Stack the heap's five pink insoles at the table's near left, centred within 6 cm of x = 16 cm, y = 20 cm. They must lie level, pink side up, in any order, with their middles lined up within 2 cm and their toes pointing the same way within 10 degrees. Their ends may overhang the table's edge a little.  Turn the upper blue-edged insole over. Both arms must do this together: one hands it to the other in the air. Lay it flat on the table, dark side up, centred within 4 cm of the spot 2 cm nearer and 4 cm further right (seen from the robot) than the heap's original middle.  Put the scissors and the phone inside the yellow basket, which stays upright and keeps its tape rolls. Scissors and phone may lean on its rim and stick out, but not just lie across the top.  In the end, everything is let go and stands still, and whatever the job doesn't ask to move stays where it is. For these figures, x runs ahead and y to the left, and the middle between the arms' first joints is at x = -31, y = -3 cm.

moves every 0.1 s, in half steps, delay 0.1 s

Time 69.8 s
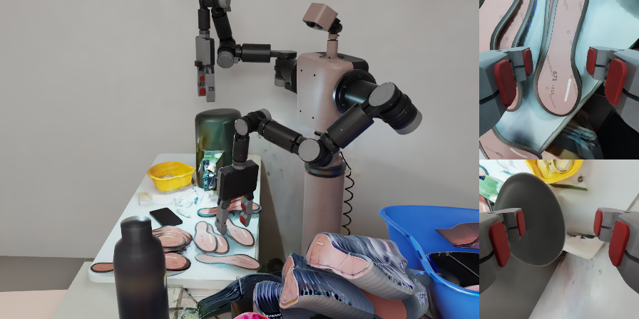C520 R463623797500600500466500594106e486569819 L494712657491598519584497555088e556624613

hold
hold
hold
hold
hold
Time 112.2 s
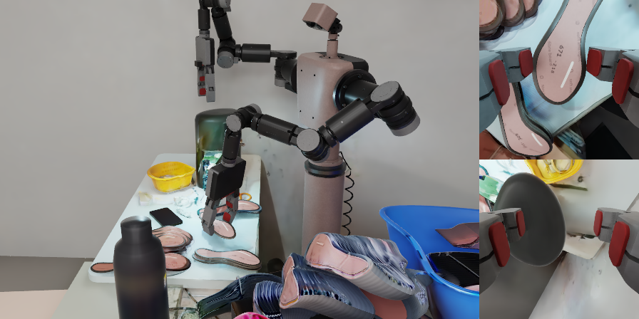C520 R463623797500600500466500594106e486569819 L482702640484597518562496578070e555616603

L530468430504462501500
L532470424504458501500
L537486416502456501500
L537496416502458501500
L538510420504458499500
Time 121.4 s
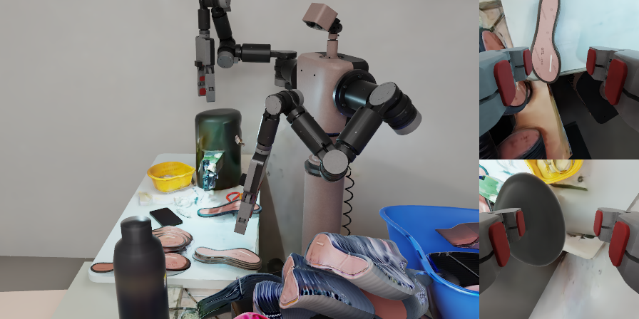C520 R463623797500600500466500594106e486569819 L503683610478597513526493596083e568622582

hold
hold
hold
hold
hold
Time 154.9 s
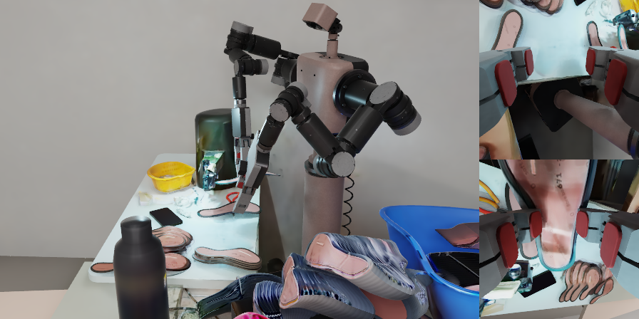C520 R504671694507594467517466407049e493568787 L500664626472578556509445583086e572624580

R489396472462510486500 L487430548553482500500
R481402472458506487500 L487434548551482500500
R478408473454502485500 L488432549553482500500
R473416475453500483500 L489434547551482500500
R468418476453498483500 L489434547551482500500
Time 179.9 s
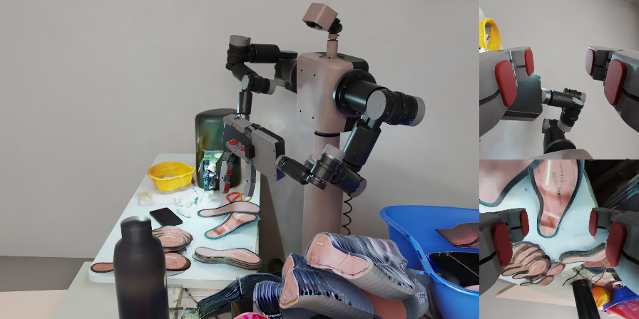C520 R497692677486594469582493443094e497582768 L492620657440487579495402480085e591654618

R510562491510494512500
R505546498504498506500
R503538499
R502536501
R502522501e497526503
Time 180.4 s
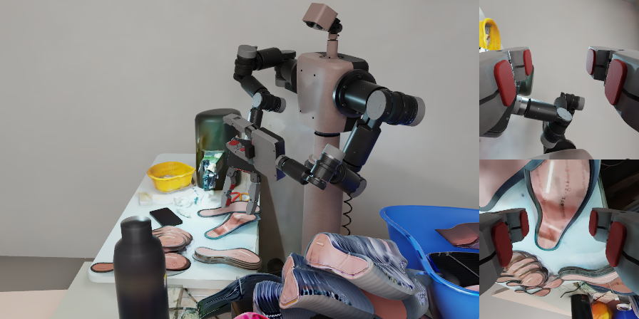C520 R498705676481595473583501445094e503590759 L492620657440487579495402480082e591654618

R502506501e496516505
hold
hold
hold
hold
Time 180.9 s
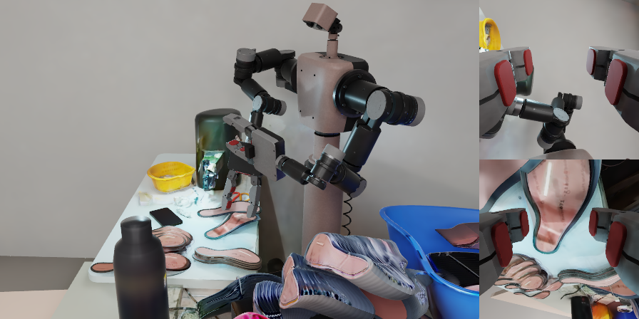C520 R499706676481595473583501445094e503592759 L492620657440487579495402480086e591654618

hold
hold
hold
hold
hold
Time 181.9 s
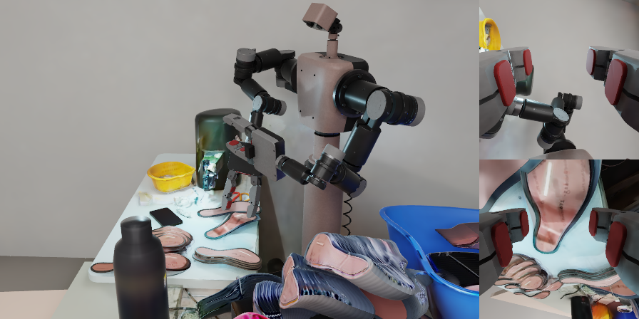C520 R499706676481595473583501445094e503592759 L492620657440487579495402480082e591654618

hold
hold
hold
hold
hold
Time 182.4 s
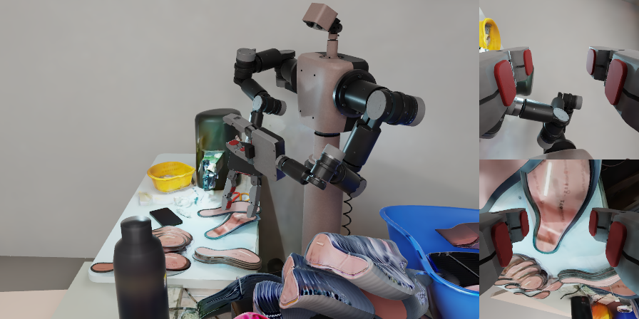C520 R499706676481595473583501445094e503592759 L492620657440487579495402480086e591654618

hold
hold
hold
hold
hold
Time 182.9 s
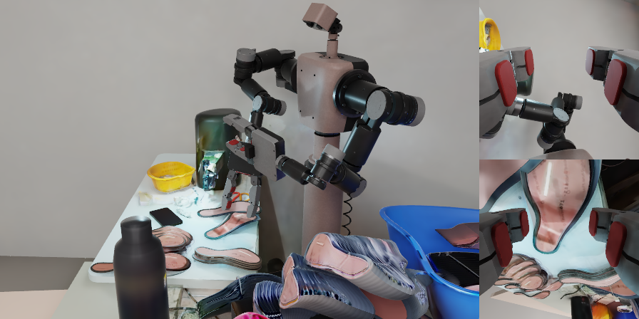C520 R499706676481595473583501445094e503592759 L492620657440487579495402480086e591654618

hold
hold
hold
hold
hold
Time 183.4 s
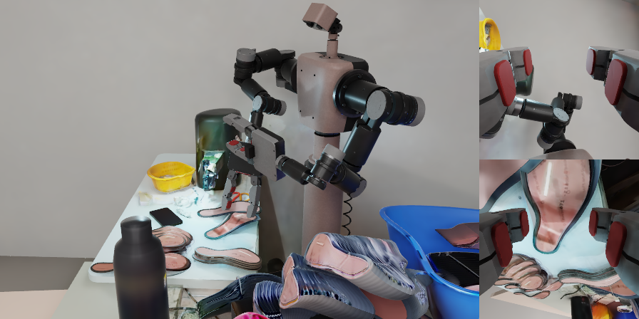C520 R499706676481595473583501445094e503592759 L492620657440487579495402480083e591654618

hold
hold
hold
hold
hold
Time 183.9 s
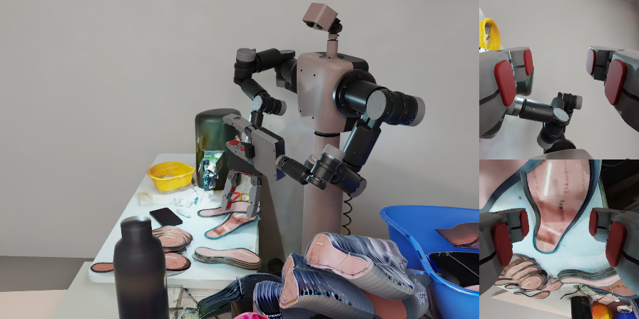C520 R499706676481595473583501445094e503592759 L492620657440487579495402480085e591654618

hold
hold
hold
hold
hold
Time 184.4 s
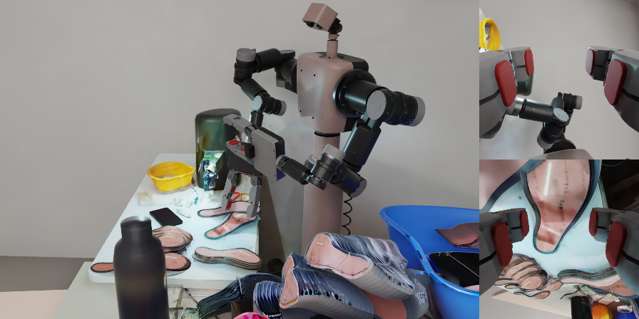C520 R499706676481595473583501445094e503592759 L492620657440487579495402480085e591654618

hold
hold
hold
hold
hold
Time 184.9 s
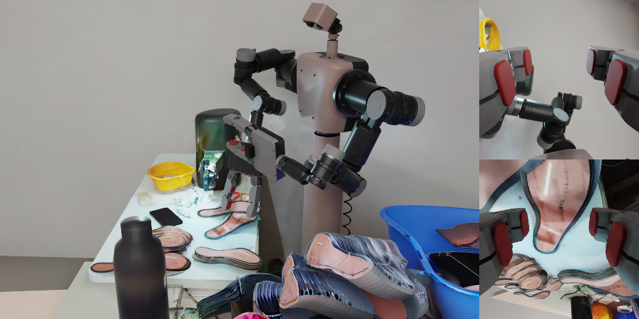C520 R499706676481595473583501445094e504593759 L492620657440487579495402480083e591654618

hold
R495510496497506503500
R492522493495512507500
R494528493499508504500
R496532492
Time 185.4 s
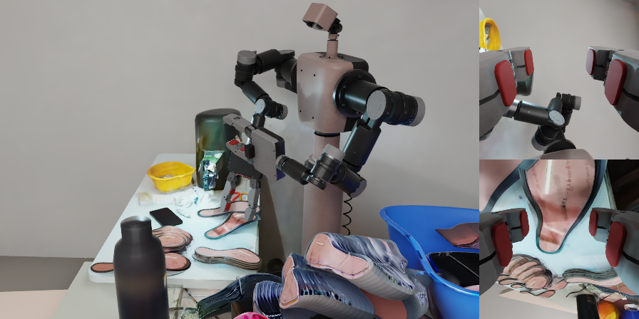C520 R497709675477594473580502440094e505596758 L492620657440487579495402480086e591654618

R494526493e507540498
R495518496e506538502
R501514496
R499512497
R501506498499502502462
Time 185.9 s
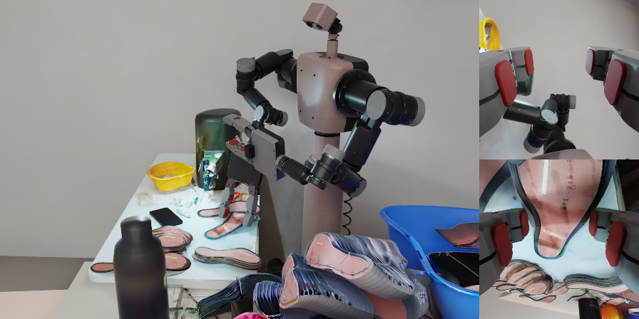C520 R495714674477594473580502440094e506602757 L492620657440487579495402480083e591654618

R503502499499500502462
hold
hold
hold
hold
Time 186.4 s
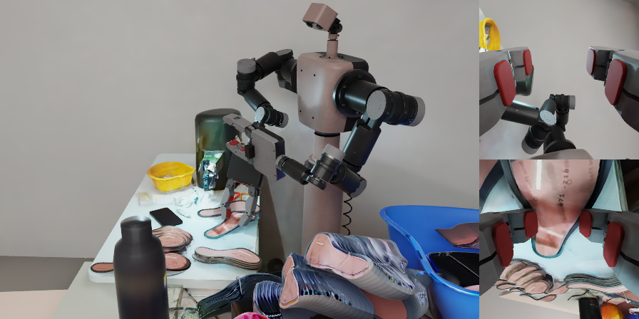C520 R495714673476593473580503440056e507602757 L492620657440487579495402480083e591654618

hold
hold
hold
hold
hold
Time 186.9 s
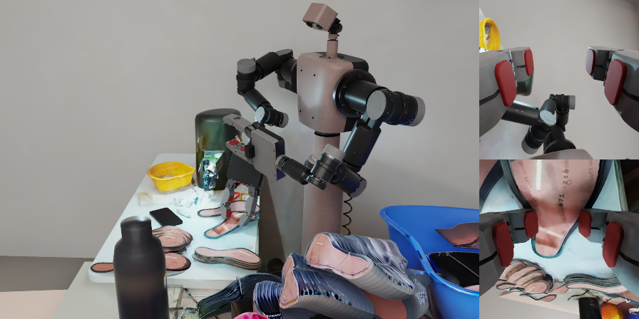C520 R495714673476593473580503440056e507602757 L492620657440487579495402480085e591654618

hold
hold
hold
hold
hold
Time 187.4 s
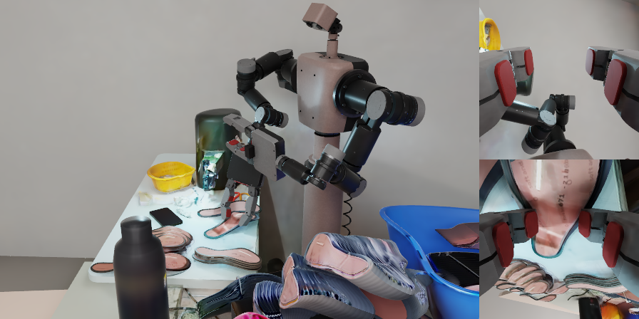C520 R495714673476593473580503440056e507602757 L492620657440487579495402480083e591654618

hold
hold
hold
hold
hold
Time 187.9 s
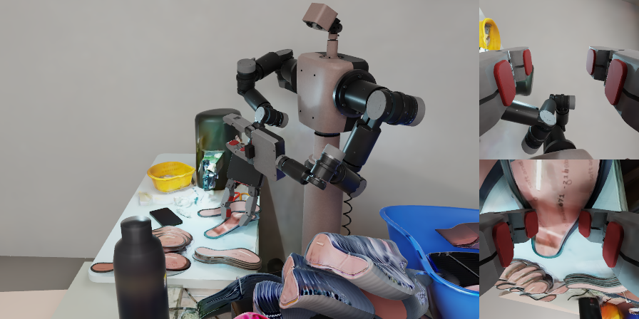C520 R495714673476593473580503440056e507602757 L492620657440487579495402480083e591654618

hold
hold
hold
hold
hold
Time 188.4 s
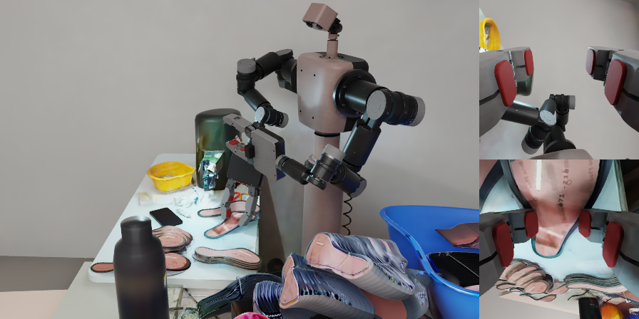C520 R495714673476593473580503440056e507602757 L492620657440487579495402480086e591654618

hold
hold
hold
hold
hold
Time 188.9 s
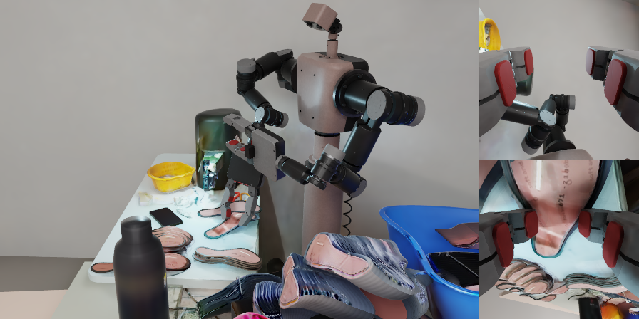C520 R495714673476593473580503440056e507602757 L492620657440487579495402480083e591654618

hold
hold
hold
hold
hold
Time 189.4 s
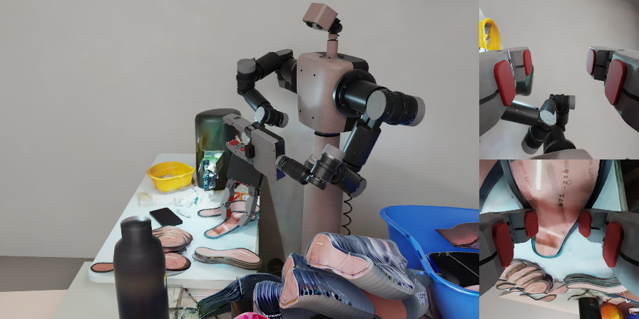C520 R495714673476593473580503440056e507602757 L492620657440487579495402480083e591654618

hold
hold
hold
hold
hold
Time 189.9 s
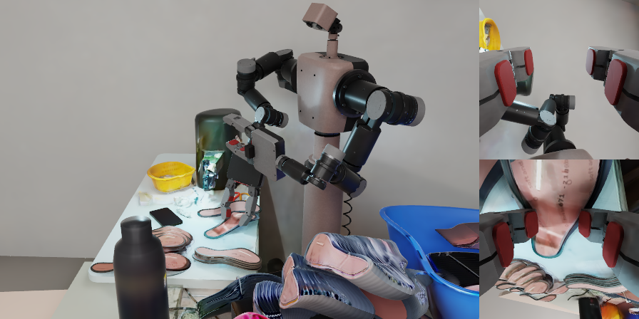C520 R495714673476593473580503440056e507602757 L492620657440487579495402480086e591654618

hold
hold
hold
hold
hold
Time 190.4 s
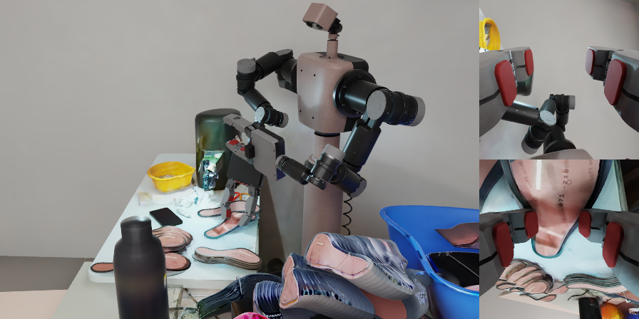C520 R495714673476593473580503440056e507602757 L492620657440487579495402480084e591654618

hold
hold
R495496496
R491494490
R487494484497500503500e504516501
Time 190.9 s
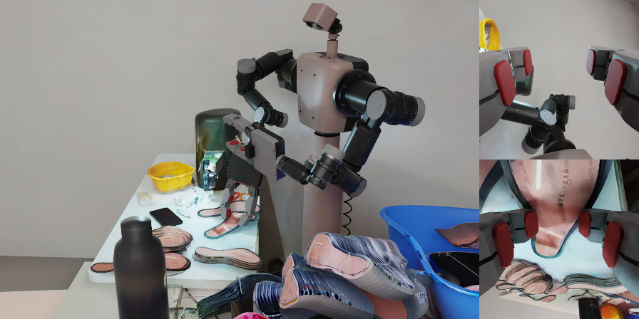C520 R495714673476593473580503440056e507603757 L492620657440487579495402480083e591654618

R485494482494502504500e503522503
R487492484495502502500
R488488487496500501500
R491476490493500495500
R493464495492500493500
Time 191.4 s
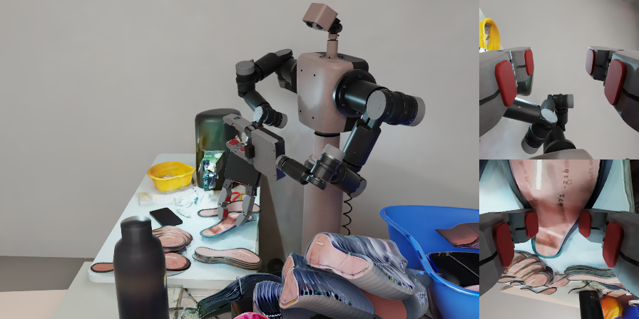C520 R491710668475591468579500439056e506604758 L492620657440487579495402480086e591654618

R494466498494500493500
R494472498494500493500e482500521
R494486498e491508514
R497498501
hold
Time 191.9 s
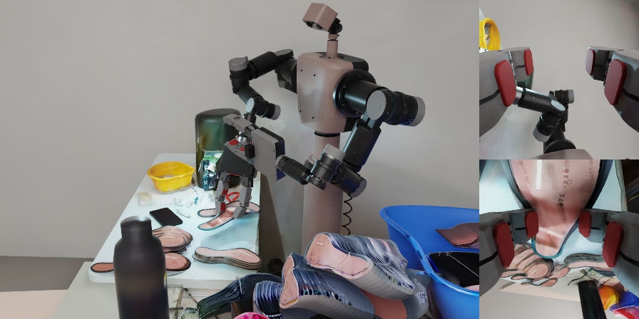C520 R490704668480591464579494439056e501602763 L492620657440487579495402480083e591654618

hold
hold
hold
hold
hold
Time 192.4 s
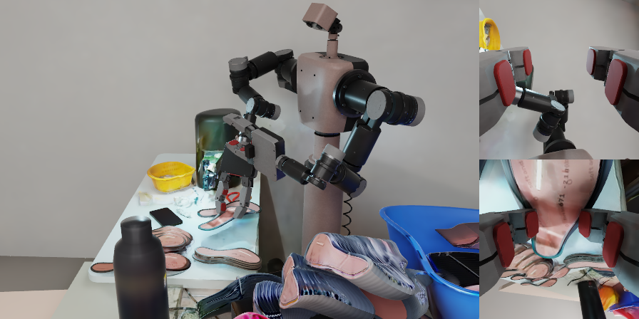C520 R490704668480591464579494439056e501602763 L492620657440487579495402480084e591654618

hold
L500500500500500500505
hold
hold
L500500500500500500505
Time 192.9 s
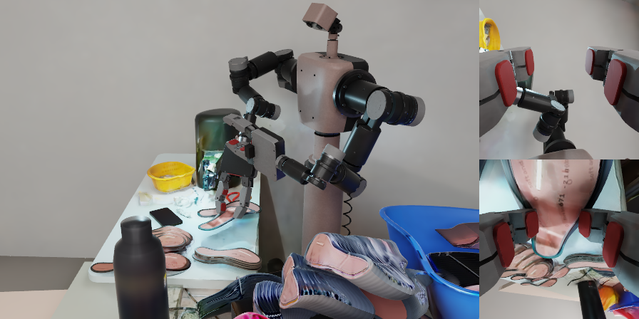C520 R490704668480591464579494439056e501602763 L492620657440487579495402480086e591654618

hold
hold
hold
hold
hold
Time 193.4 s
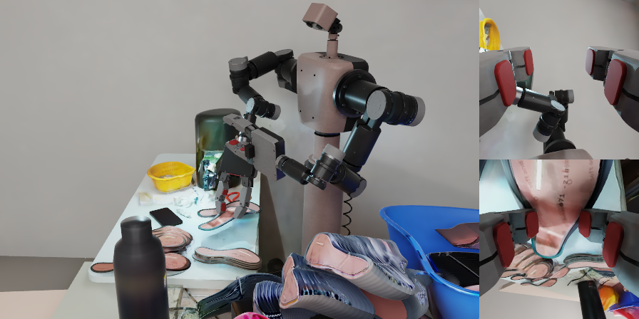C520 R490704668480591464579494439056e501602763 L492620657440487579495402480083e591654618

hold
hold
hold
hold
hold
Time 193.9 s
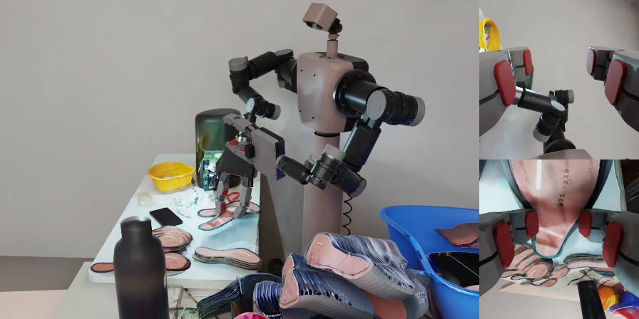C520 R490704668480591464579494439056e501602763 L492620657440487579495402480083e591654618

hold
hold
hold
hold
hold
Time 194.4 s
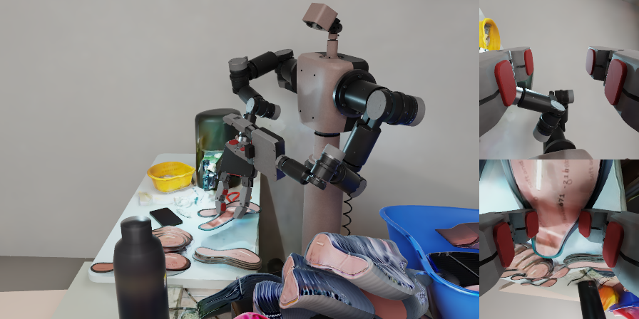C520 R490704668480591464579494439056e501602763 L492620657440487579495402480086e591654618

hold
hold
hold
hold
hold
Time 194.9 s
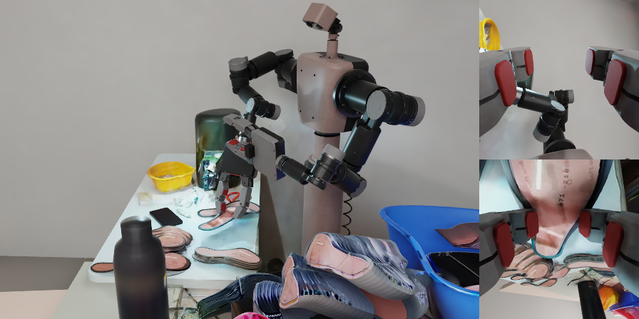C520 R490704668480591464579494439056e501602763 L492620657440487579495402480084e591654618

hold
hold
hold
hold
hold
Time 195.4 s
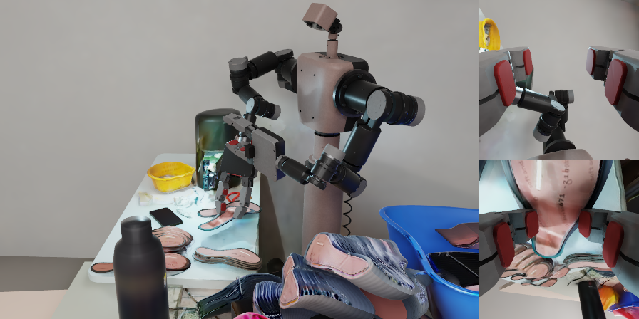C520 R490704668480591464579494439056e501602763 L492620657440487579495402480083e591654618

hold
hold
hold
hold
hold
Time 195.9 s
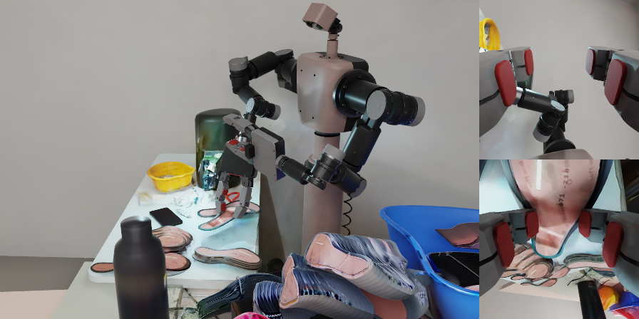C520 R490704668480591464579494439056e501602763 L492620657440487579495402480086e591654618

hold
hold
hold
hold
hold
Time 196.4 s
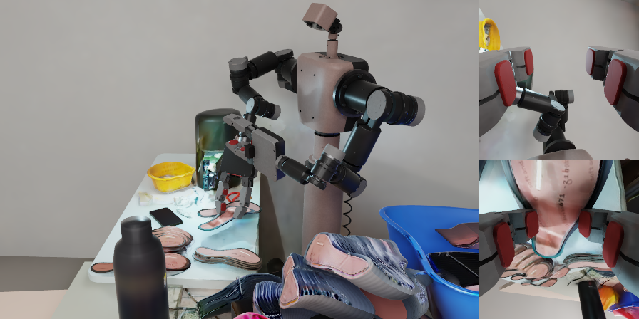C520 R490704668480591464579494439056e501602763 L492620657440487579495402480084e591654618

hold
hold
hold
hold
hold
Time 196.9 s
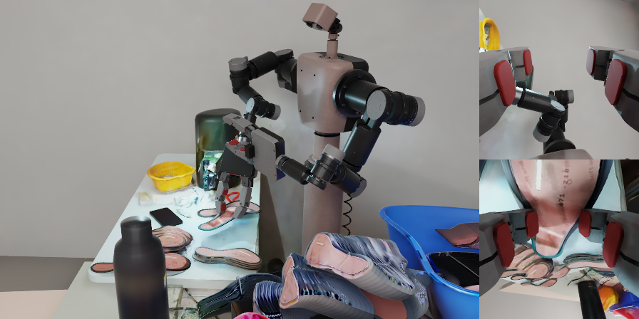C520 R490704668480591464579494439056e501602763 L492620657440487579495402480083e591654618

hold
hold
hold
hold
hold
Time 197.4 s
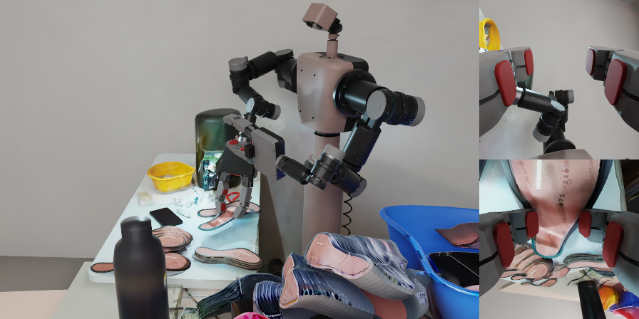C520 R490704668480591464579494439056e501602763 L492620657440487579495402480086e591654618

hold
hold
hold
hold
hold
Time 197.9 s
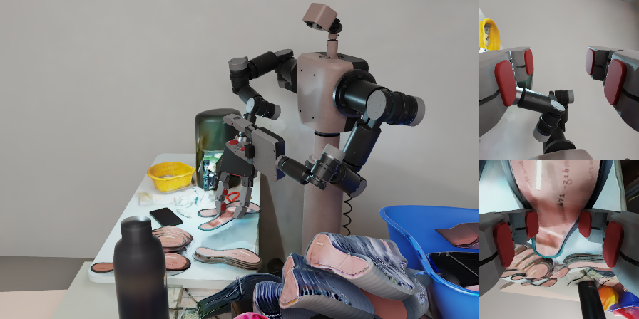C520 R490704668480591464579494439056e501602763 L492620657440487579495402480084e591654618

hold
hold
hold
hold
hold
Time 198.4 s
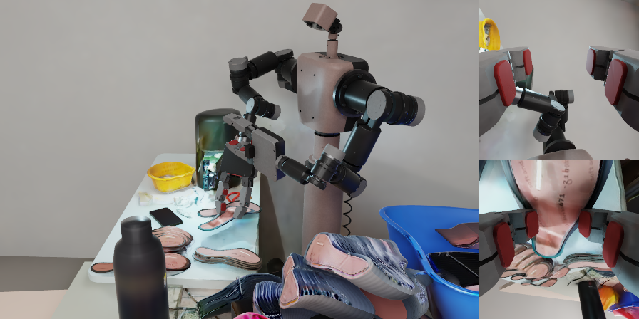C520 R490704668480591464579494439056e501602763 L492620657440487579495402480083e591654618

hold
hold
hold
hold
hold
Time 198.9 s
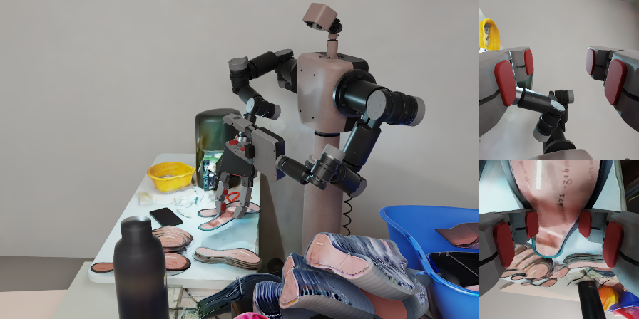C520 R490704668480591464579494439056e501602763 L492620657440487579495402480086e591654618

hold
hold
hold
hold
hold
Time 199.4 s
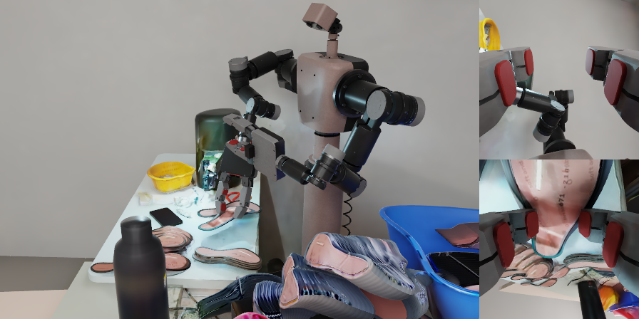C520 R490704668480591464579494439056e501602763 L492620657440487579495402480083e591654618

hold
hold
hold
hold
hold
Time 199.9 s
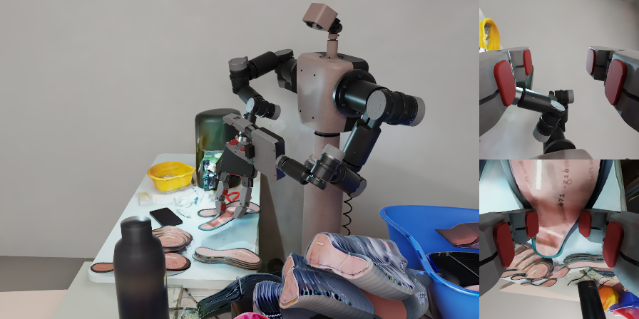C520 R490704668480591464579494439056e501602763 L492620657440487579495402480083e591654618

hold
hold
hold
hold
hold
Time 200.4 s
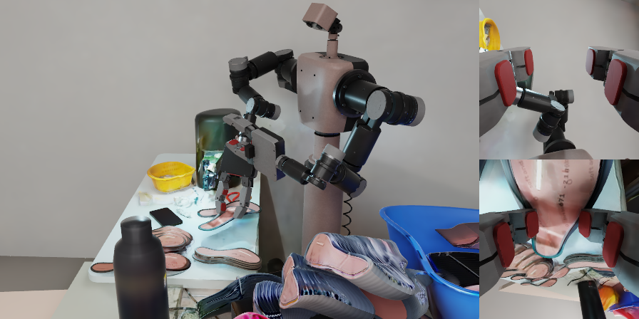C520 R490704668480591464579494439056e501602763 L492620657440487579495402480086e591654618

hold
hold
hold
hold
hold
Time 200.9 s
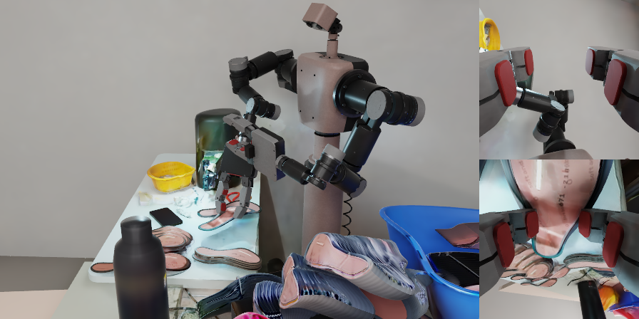C520 R490704668480591464579494439056e501602763 L492620657440487579495402480084e591654618

hold
hold
hold
hold
hold
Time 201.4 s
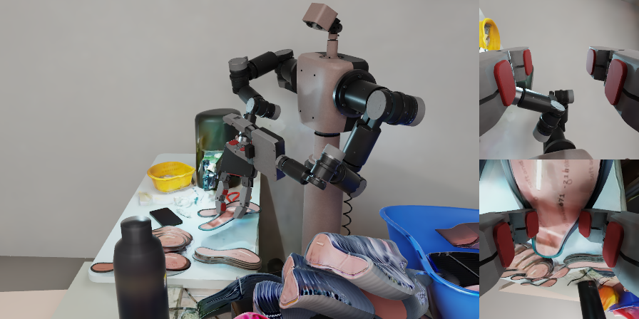C520 R490704668480591464579494439056e501602763 L492620657440487579495402480083e591654618

hold
hold
hold
hold
hold
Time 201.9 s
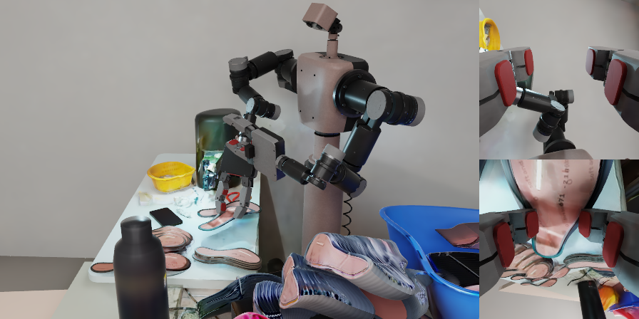C520 R490704668480591464579494439056e501602763 L492620657440487579495402480086e591654618

hold
hold
hold
hold
hold
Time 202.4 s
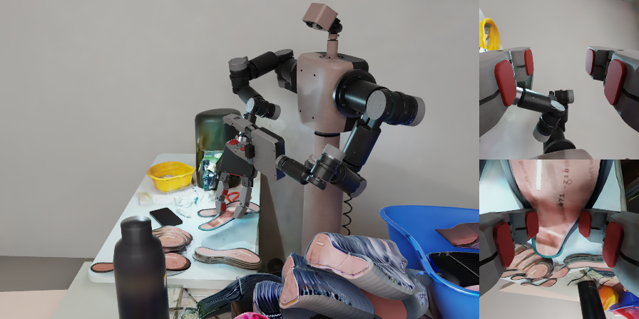C520 R490704668480591464579494439056e501602763 L492620657440487579495402480083e591654618

hold
hold
hold
hold
hold
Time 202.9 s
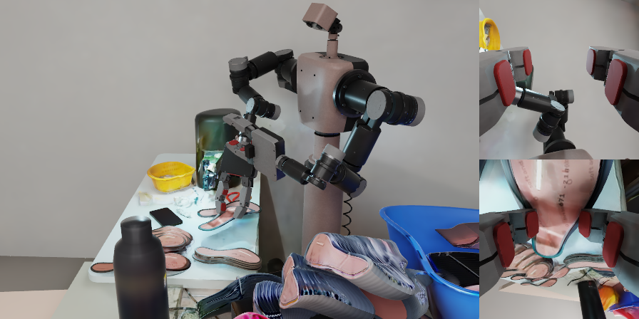C520 R490704668480591464579494439056e501602763 L492620657440487579495402480083e591654618

hold
hold
R502480505496502499500
R505460510493502495500
R505438517488504491500
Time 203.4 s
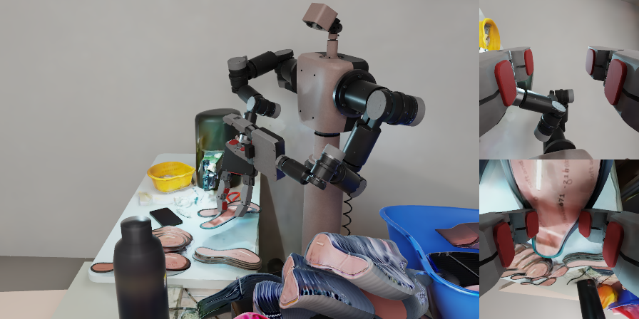C520 R491701669481590462579491440056e498600767 L492620657440487579495402480086e591654618

R509422522484506490500
R506420524484506490500
R507420522485506488500
R505422521483506488500
R505422521483506489500
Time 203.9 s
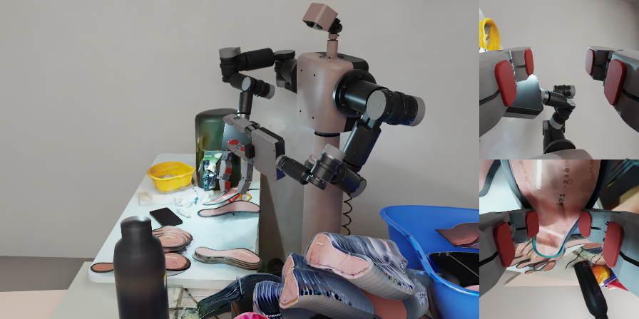C520 R495679674488585449574473438056e489593783 L492620657440487579495402480084e591654618

R504424518481508487500
R507424515480506484500
R497428514478510484500
R498428510476510485500
R498432510475510482500
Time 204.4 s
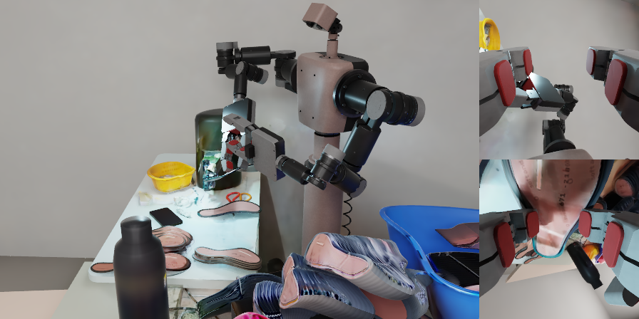C520 R496660678495576435565453440056e485590801 L492620657440487579495402480084e591654618

R497436508473510480500
R496440505473510480500e510506578
R494440504473512480500e513506575
R497440503471510479500
R495440502471510479500
